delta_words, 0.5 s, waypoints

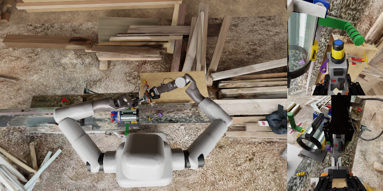R 33 1072 361, -77 62 -16, -36 -22 91, 26. L -71 1112 335, 23 92 31, -36 -21 91, 36. Camera 1349, -1 95 32, 100 1 0

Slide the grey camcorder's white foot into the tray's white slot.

R right 1 close 26 L right 6 down 8 near 4 ccw 1 tipright 2 close 36
